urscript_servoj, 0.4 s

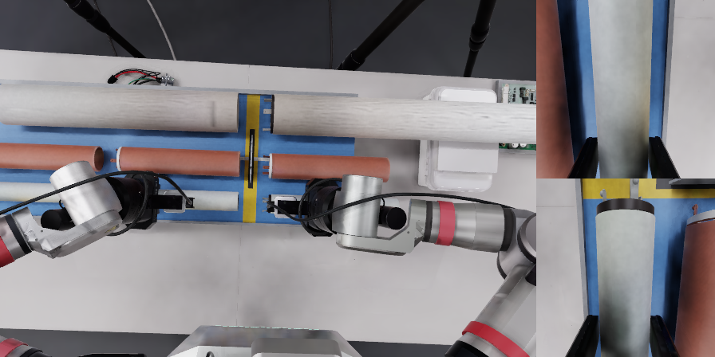R joints -75 -61 83 -124 115 -62 85, 241 -101 190, -3 18 -98, 100 1 -3, 42. L joints -49 84 -62 -123 -107 -54 -54, 239 252 190, -3 -19 -98, -100 -1 4, 42. Camera 309 23 1095, -1 -2 -100, 5 -100 2
servoj([-1.3088, -1.0662, 1.4403, -2.1583, 2.0073, -1.0748, 1.4772]) # right
rq_move(131) # right
servoj([-0.8554, 1.4661, -1.0887, -2.1545, -1.8742, -0.9496, -0.9448]) # left
rq_move(131) # left

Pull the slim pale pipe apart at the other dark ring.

servoj([-1.2920, -1.0515, 1.4510, -2.1360, 2.0289, -1.0570, 1.4704]) # right
rq_move(255) # right
servoj([-0.8451, 1.4418, -1.1006, -2.1334, -1.8947, -0.9411, -0.9420]) # left
rq_move(255) # left
